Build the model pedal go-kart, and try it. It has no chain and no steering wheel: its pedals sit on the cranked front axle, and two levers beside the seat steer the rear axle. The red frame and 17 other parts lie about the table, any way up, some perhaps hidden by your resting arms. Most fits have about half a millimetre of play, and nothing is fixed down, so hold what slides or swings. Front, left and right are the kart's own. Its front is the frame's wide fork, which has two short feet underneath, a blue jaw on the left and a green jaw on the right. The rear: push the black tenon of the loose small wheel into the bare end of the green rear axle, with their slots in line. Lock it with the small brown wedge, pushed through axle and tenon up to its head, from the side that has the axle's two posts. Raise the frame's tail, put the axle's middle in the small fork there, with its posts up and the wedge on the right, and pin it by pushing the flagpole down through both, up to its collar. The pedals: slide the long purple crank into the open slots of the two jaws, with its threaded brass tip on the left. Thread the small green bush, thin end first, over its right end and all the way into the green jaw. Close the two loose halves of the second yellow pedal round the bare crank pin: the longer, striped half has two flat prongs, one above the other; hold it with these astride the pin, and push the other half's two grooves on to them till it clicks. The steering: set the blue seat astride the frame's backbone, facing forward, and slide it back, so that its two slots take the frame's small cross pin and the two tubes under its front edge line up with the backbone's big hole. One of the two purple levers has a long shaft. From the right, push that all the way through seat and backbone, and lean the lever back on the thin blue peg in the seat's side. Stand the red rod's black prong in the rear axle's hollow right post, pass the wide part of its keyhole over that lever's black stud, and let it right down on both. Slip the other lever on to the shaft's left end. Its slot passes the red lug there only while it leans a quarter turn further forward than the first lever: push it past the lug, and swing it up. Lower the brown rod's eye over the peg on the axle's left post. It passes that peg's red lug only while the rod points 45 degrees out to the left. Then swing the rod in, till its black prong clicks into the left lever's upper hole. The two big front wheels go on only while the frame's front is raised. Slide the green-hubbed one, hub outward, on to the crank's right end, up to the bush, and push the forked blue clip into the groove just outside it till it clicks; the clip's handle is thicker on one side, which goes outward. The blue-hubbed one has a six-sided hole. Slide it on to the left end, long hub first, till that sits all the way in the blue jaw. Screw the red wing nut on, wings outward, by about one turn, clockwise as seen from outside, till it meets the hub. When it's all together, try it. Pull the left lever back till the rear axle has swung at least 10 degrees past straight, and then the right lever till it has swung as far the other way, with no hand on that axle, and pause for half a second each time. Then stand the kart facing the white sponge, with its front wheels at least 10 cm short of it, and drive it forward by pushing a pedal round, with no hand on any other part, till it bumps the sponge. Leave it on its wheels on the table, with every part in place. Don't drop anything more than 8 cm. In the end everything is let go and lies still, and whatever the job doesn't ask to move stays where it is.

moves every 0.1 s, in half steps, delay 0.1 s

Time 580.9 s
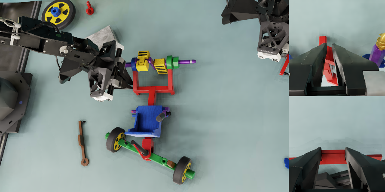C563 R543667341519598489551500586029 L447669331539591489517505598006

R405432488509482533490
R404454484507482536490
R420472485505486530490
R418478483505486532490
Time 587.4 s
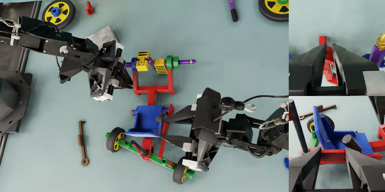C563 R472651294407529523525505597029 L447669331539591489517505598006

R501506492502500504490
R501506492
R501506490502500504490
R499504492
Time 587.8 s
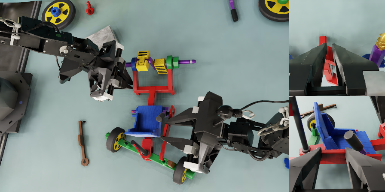C563 R472653293407528524526504597029 L447669331539591489517505598006

R499498492
R497496494
R497494494
R497496494
R498496496
R497496494
R497494494
R498494496
R497494494
R497494494
R497494494
R497494494
R497494494
R497494494
R498496496
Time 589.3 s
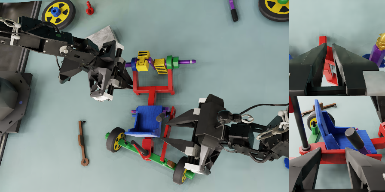C563 R472654293407527524526503597029 L447669331539591489517505598006

R498496496
hold
hold
hold
hold
R496496500
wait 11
R500502502502502500490
R500502504
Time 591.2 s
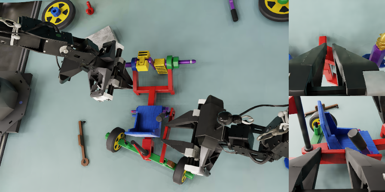C563 R472653292407527523525504597029 L447669331539591489517505598006

hold
hold
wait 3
R502504500
hold
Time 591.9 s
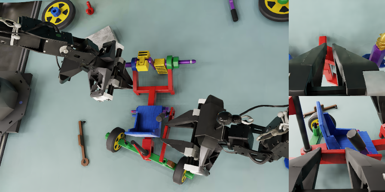C563 R472653293407526524526503597029 L447669331539591489517505598006

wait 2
R500504500
R502506502
R502506500
R502506500
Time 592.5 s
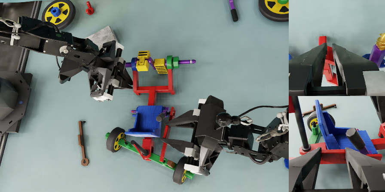C563 R472654293407526525526503596029 L447669331539591489517505598006

R502506500
R502506500
R502508500
R502506500
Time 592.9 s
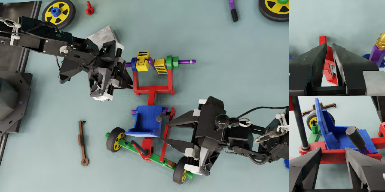C563 R472655293407526525526503596029 L447669331539591489517505598006

R502510498
R502514498
R500510498
R500504498
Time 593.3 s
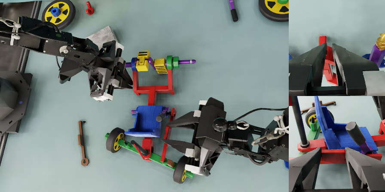C563 R472656293407527525526502596029 L447669331539591489517505598006

hold
hold
hold
R500500500
R498500502500496500490
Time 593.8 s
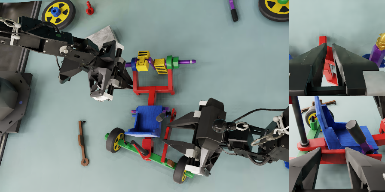C563 R472657293407527524526503596029 L447669331539591489517505598006

R498502504
R501502510500494498490
R503504510
R505504510
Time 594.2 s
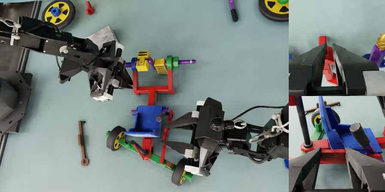C563 R471656292406526521522503597029 L447669331539591489517505598006

R507502509
R507502509
R507502509
R507502509
R507502509
R507502509
R505500508
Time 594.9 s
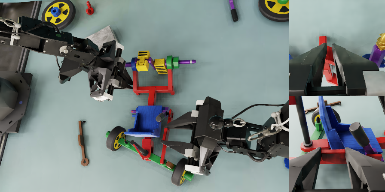C563 R471657293406526520522503598029 L447669331539591489517505598006

R503498506
R502498504
hold
hold
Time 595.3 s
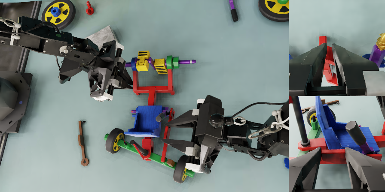C563 R471657293406527521522503597029 L447669331539591489517505598006

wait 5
R498500498500496500490
R496500498500492500490
R494500503498492500490
R494498503498490500490
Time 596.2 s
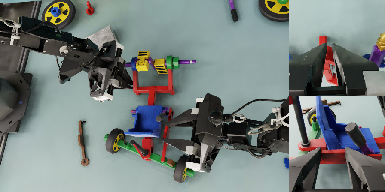C563 R471657293405527518520503598029 L447669331539591489517505598006

R494498501500490500490
R496500500500490500490
R498500500500494500490
hold
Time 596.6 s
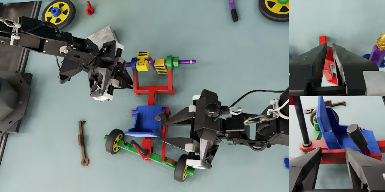C563 R470657294405527513514503599029 L447669331539591489517505598006

hold
hold
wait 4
R500504500498498500490
R500506500496498500490
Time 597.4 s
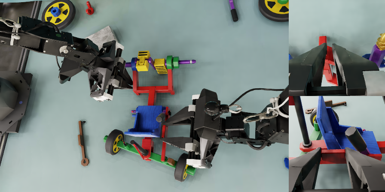C563 R470656294404527512513503599029 L447669331539591489517505598006

R500510500496500498490
R500512502496500498490
R500514502496500498490
R500514502496500498490
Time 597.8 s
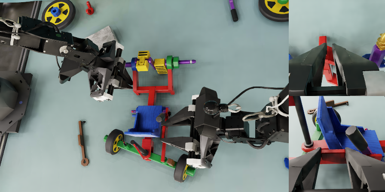C563 R470657294404527510513507599029 L447669331539591489517505598006

R502512502
R502512502
R500510500
R502508500
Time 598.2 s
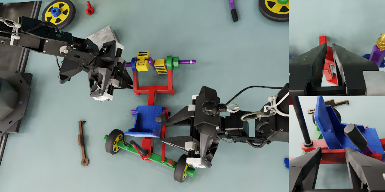C563 R470657294404527510513509599029 L447669331539591489517505598006

R500508500
R500508500
R500508500
R500508500
R500508500
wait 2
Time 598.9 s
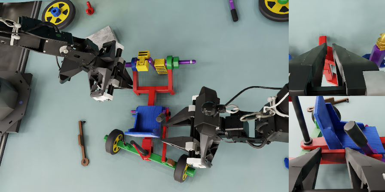C563 R470658294404528510513508599029 L447669331539591489517505598006

hold
hold
R500498500500500502514
R500500500500500500513
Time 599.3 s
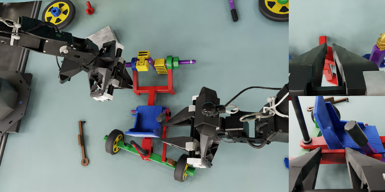C563 R470659294404528510513508599031 L447669331539591489517505598006

R500500498500500500509
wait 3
R506498499
R512496497
R516494499
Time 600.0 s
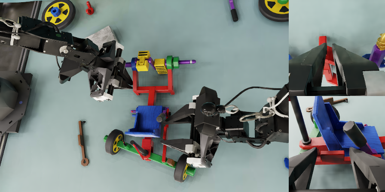C563 R470659294404527510513508599040 L447669331539591489517505598006

R520490494
R526486494
R528484494
R528486494
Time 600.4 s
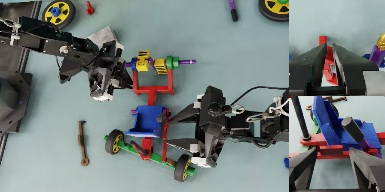C563 R473658294405528511514508599040 L447669331539591489517505598006

R518490496
R516492495
R518492494
R522492496
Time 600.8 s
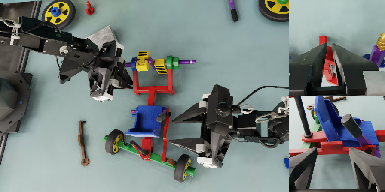C563 R476657294405528511514509599040 L447669331539591489517505598006

R522490494
R520492494
R514494495
R508494497
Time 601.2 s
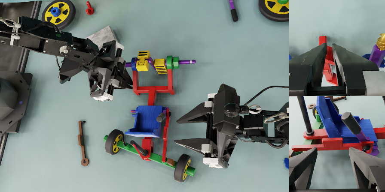C563 R479656293404528511514509599040 L447669331539591489517505598006

R506496499
R506496499
R506498499
R504496500
R504496498
R504496498
R504498500
R506498499
R504498498
R504498500
R504498498
R516492497
R528486498500500500500
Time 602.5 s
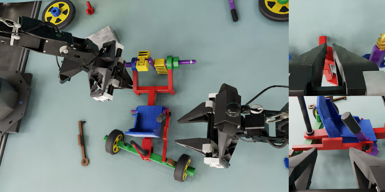C563 R479655293404527511514509599040 L447669331539591489517505598006

R514470503490504503500
R495458512480508504500
R465442533468514507495
R440426549463518511495
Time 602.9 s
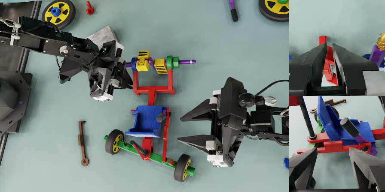C563 R480651294404527511516516597040 L447669331539591489517505598006

R431410564463520515492
R432402570467518515494
R439406584469516511493
R446414597470516507495
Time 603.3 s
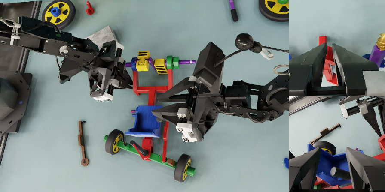C563 R470637305404524517525539588031 L447669331539591489517505598006

R466444597478516496500
R480468592483514489500
R487482585485512485500
R491484557491508491500
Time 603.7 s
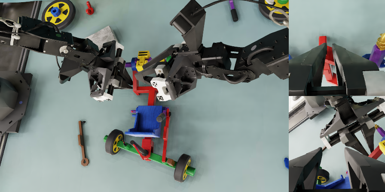C563 R464630323408533522537552577027 L447669331539591489517505598006

R501494556493510489500
R507502560493510485500
R510506571490512483500
R513502581493516487500
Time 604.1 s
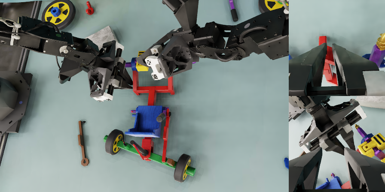C563 R466632332413542525546552572027 L447669331539591489517505598006

R513502583497516488500
R510500571499514490500
R513508559497512488500
R518518547495510484500
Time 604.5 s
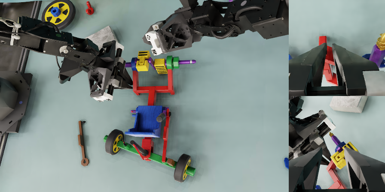C563 R469635344419550531557551565027 L447669331539591489517505598006

R528534520490504475500
R536548499485500465500
R523532492490498477500
R510506519493504493500
